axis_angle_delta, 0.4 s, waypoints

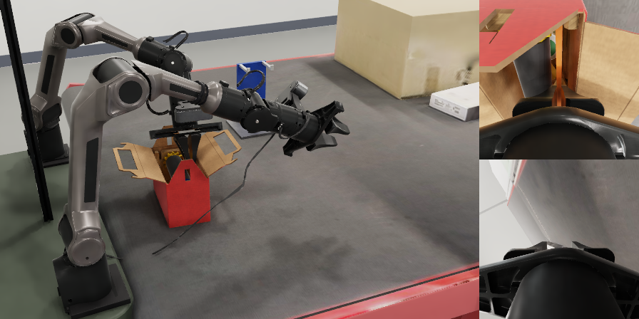R 534 -272 204, 89 -1 -45, -40 46 -80, 33. L 276 -84 107, -5 -45 -89, 99 -11 0, 5. Camera -63 -1136 692, 35 81 -47, 92 -40 0

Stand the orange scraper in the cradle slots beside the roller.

right position: 0.0 0.0 0.0; rotation: -0.35 0.01 0.94 0.1; gripper: 3.1
left position: 0.1 0.1 -0.1; rotation: 0.72 -0.69 0.03 0.6; gripper: 1.7
